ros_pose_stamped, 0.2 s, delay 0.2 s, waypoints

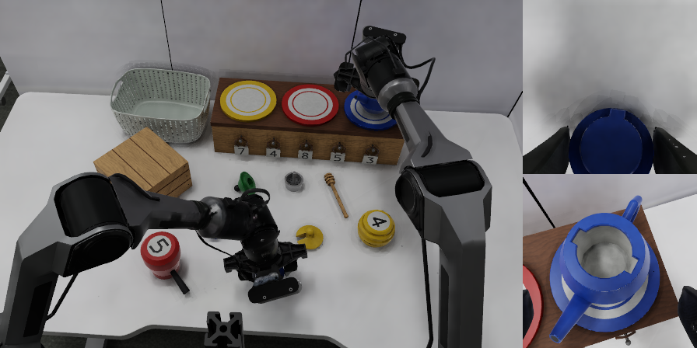R 559 -218 187, 55 -17 -81, -28 -96 1, 100. L 229 -36 26, 13 -11 -99, -22 97 -13, 53. Camera -205 -59 891, 61 5 -79, 9 -100 0
right_pose: {position: {x: 0.5593, y: -0.2184, z: 0.1872}, orientation: {x: 0.943, y: -0.133, z: 0.300, w: 0.049}}
right_gripper: {position: 0.0995}
left_pose: {position: {x: 0.2293, y: -0.0361, z: 0.0257}, orientation: {x: -0.115, y: 0.990, z: -0.060, w: 0.057}}
left_gripper: {position: 0.0534}

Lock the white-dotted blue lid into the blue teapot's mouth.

right_pose: {position: {x: 0.5597, y: -0.2189, z: 0.1875}, orientation: {x: 0.943, y: -0.131, z: 0.301, w: 0.046}}
right_gripper: {position: 0.1000}
left_pose: {position: {x: 0.2305, y: -0.0422, z: 0.0620}, orientation: {x: -0.175, y: 0.979, z: -0.090, w: 0.043}}
left_gripper: {position: 0.0120}
